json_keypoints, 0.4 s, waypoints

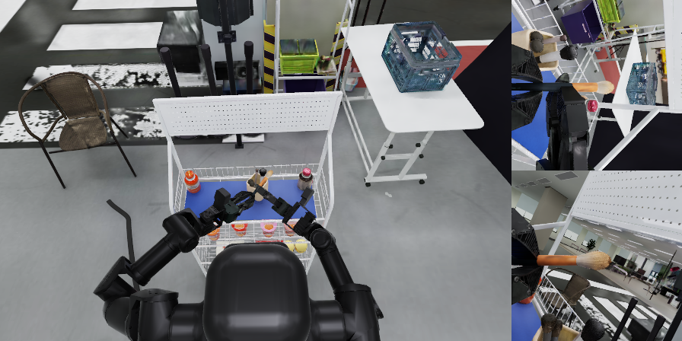R 545 -12 223, 71 71 0, 31 -31 -90, 8. L 517 18 210, 66 -66 -37, -71 -71 0, 10. Camera -97 -11 1277, 57 1 -82, -2 -100 -2
{"right": {"points": [459.7, -97.2, 223.1, 540.2, -8.0, 236.1, 548.9, -16.7, 210.8]}, "left": {"points": [437.9, 97.2, 254.8, 505.9, 7.6, 210.3, 527.2, 28.8, 210.3]}}

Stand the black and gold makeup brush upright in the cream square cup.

{"right": {"points": [459.8, -97.0, 222.2, 541.6, -9.0, 230.8, 547.9, -15.3, 212.9]}, "left": {"points": [435.5, 99.2, 257.9, 491.2, -2.6, 213.4, 537.3, 43.3, 213.4]}}
